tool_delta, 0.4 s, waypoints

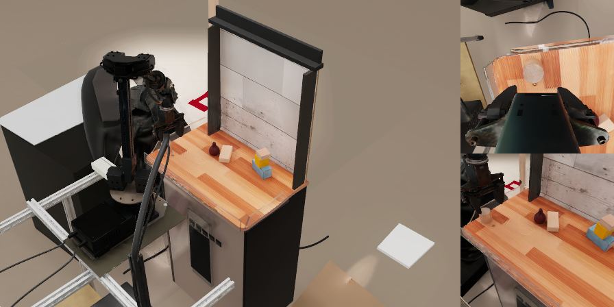R -171 911 1198, 1 100 0, 80 -1 60, 51. Camera 975, 0 63 78, 100 0 0

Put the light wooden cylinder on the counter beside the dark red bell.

R519496512500501484499
